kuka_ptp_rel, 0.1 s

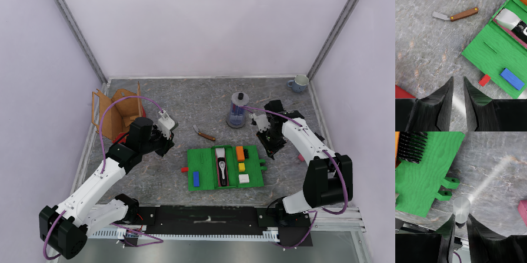R joints 9 86 62 -59 -2 -19, 242 -268 97, 10 7 -99, 49 -87 -1, 14. L joints -28 57 46 -26 13 10, 248 135 178, 57 -57 -59, -70 -71 0, 13. Camera -153 -5 970, 50 4 -87, 2 -100 -4

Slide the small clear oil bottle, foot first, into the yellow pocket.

R: PTP_REL {A1 1.33, A2 -0.32, A3 -0.31, A4 -0.55, A5 0.37, A6 -2.89}
R: GRIP(0.0)
L: GRIP(11.7)
